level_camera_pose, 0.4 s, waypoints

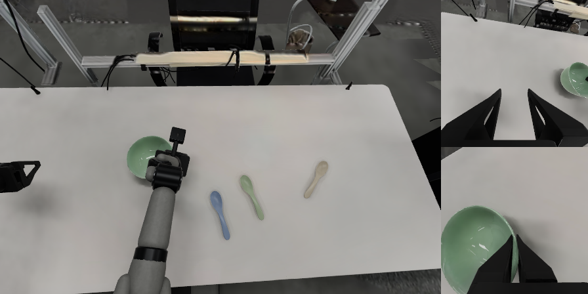R -137 719 263, -15 84 53, 96 24 -11, 7. L -507 607 193, 10 73 67, 99 -17 3, 49. Base. Camera 772, 3 92 39, 100 -4 0
R466680316485584553596524489007 L373652298510573567599483503049 B500500500

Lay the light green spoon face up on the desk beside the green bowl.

R466680316485584553596525489040
